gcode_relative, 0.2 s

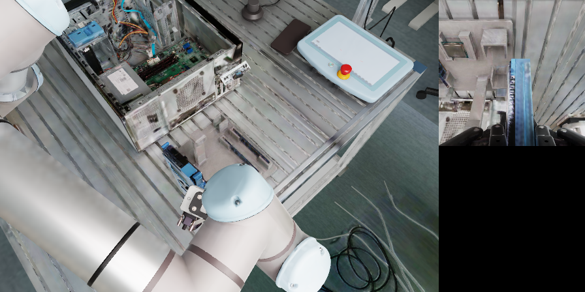R 449 317 144, -78 -1 -62, 2 -100 0, 29. Camera 662 209 770, -36 29 -89, 65 76 -2

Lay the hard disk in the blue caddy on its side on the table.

G91 G1 X1.6 Y-25.6 Z-3.1 A0.2 B-11.5 C-0.1 S0.3
